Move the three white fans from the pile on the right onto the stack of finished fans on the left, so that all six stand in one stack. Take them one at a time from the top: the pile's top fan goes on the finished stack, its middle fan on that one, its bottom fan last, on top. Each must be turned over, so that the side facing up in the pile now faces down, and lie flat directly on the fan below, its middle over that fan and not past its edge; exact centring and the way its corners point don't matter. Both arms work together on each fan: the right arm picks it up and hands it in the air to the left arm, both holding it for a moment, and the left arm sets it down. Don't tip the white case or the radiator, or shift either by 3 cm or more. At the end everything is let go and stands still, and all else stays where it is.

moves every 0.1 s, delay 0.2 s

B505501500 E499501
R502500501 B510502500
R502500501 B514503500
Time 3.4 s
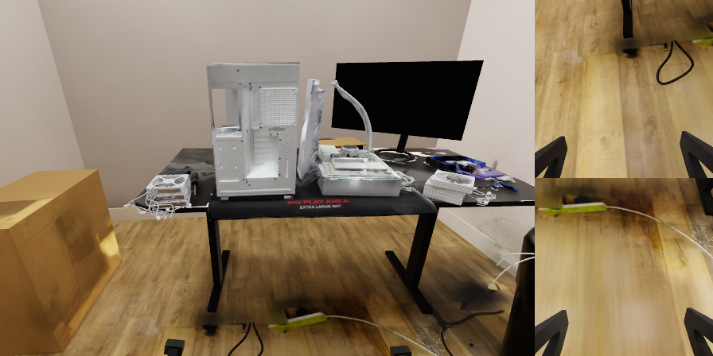C522 R585693363507564576599489500089e576659214 L438686366490561579599516499090e447658215 E500522

B518504500
B519505500
B519505500
B519505500
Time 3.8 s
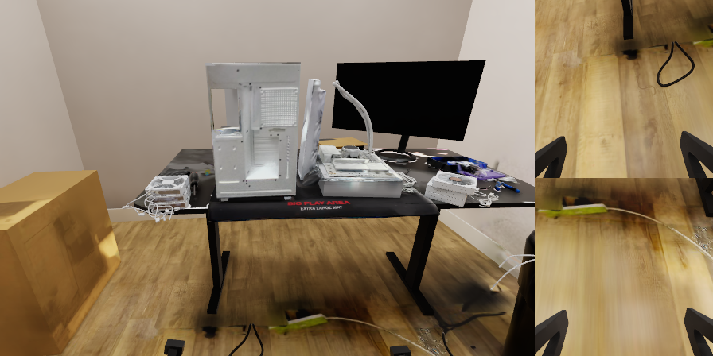C522 R583695363506564576599489501089e575661213 L436689365490561579599516500090e447660213 E500522

B519506500
B519506500
B519506500
B519505500
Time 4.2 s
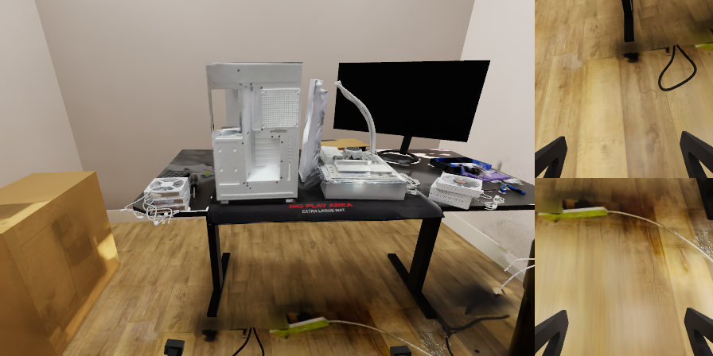C522 R585692367506564576599489502089e578657217 L438685368489561579599516501090e449657216 E500522

B519505500
B519505500
B519505500
B519506500
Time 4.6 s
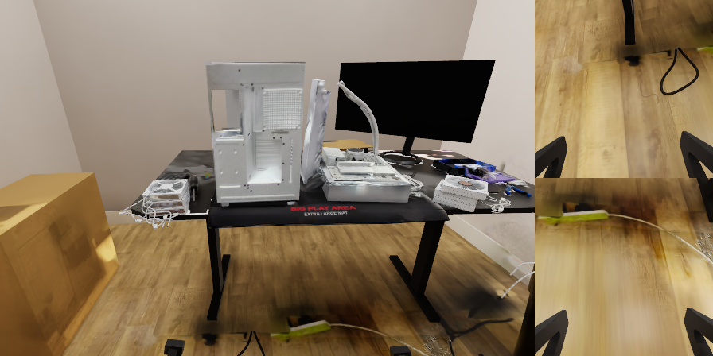C522 R585692366507564576599489501089e577658216 L438686368490561579599516500090e448658216 E500522

B519506500
B519506500
B519505500
B519505500
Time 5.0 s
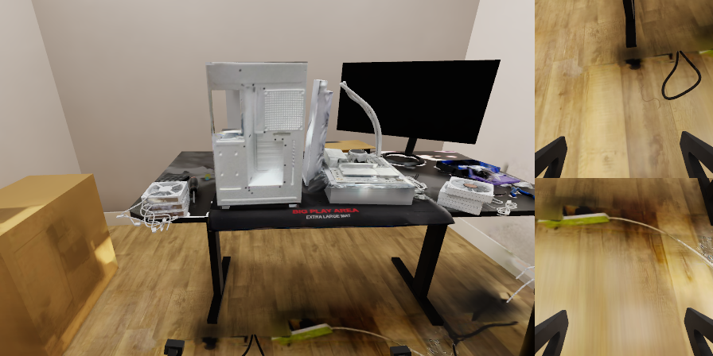C522 R585694365506564576599489502089e578660215 L438688366489561579599516501090e449660214 E500522

B519505500
B519506500
B519506500
B519506500
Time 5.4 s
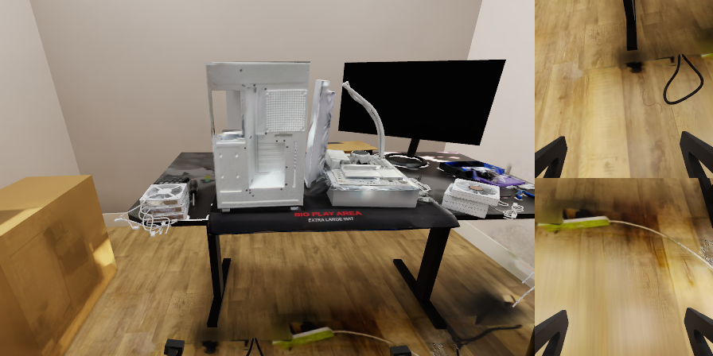C522 R585697364506564576599489502089e578663214 L438690365490561579599516500090e449662214 E500522

B519505500
B519505500
B519505500
B519505500
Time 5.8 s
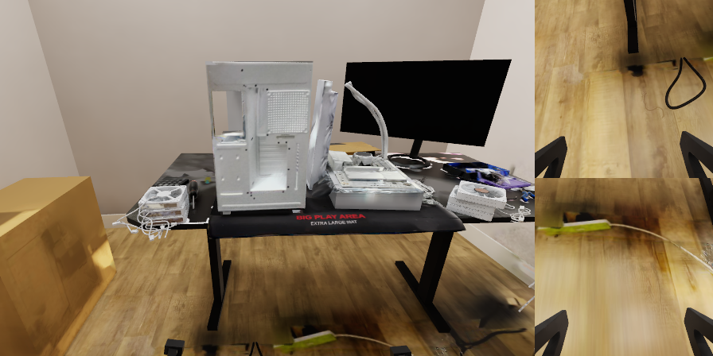C522 R585693365506564576599489502089e578659215 L438687366489561579599516501090e449659214 E500522

B519506500
B519506500
B519506500
B519505500
